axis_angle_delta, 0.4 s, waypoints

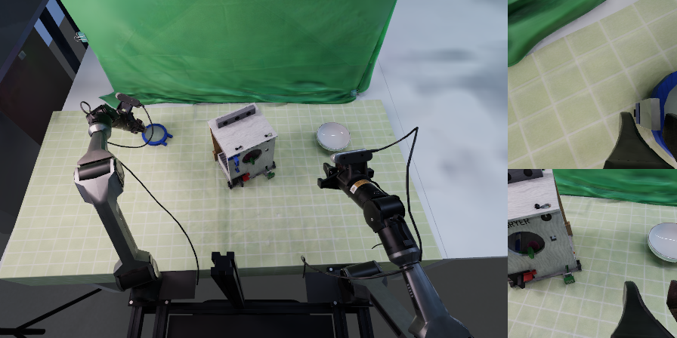R 259 -222 254, 80 24 -55, 26 -97 -6, 28. L 543 432 58, 51 -8 -86, -39 -91 -14, 28. Camera -136 -10 934, 49 0 -87, 1 -100 0

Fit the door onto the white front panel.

right position: 0.0 0.0 0.0; gripper: 2.8
left position: 0.4 -0.6 -0.7; rotation: -0.06 0.04 -1.00 0.7; gripper: 2.7
